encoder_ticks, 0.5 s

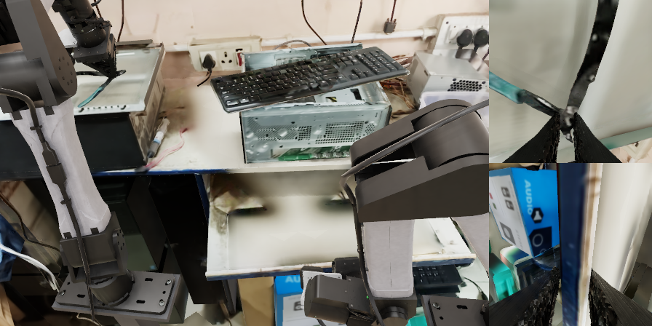R joints 89 124 23 23 50 -15, 136 -99 -96, 78 11 -62, 61 10 78, 28. L joints 16 108 114 -80 2 -88, 392 418 223, 29 4 -96, 93 23 29, 15. Camera -250 2 549, 73 15 -67, 13 -99 -8
3064,3463,2307,2309,2616,1880,28,2231,3272,3350,1139,2076,1043,15

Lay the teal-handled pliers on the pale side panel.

3067,3455,2302,2308,2617,1880,0,2246,3303,3372,1148,2055,1043,0
